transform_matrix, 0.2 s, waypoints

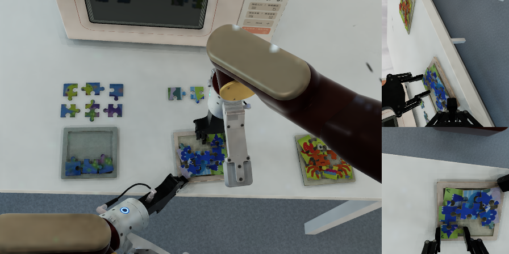R 483 -107 20, -7 -1 -100, -14 99 0, 38. L 391 -42 15, 55 -60 -58, -44 38 -81, 0. Camera 168 12 892, 36 -8 -93, -1 -100 8
right matrix: -0.988 -0.138 -0.067 0.483 -0.138 0.990 -0.006 -0.107 0.068 0.003 -0.998 0.020; gripper: 0.038
left matrix: -0.711 -0.439 0.549 0.391 -0.701 0.382 -0.602 -0.042 0.055 -0.813 -0.580 0.015; gripper: 0.000

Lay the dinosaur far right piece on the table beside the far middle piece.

right matrix: -0.992 -0.121 -0.027 0.492 -0.121 0.993 0.000 -0.108 0.026 0.003 -1.000 0.039; gripper: 0.031
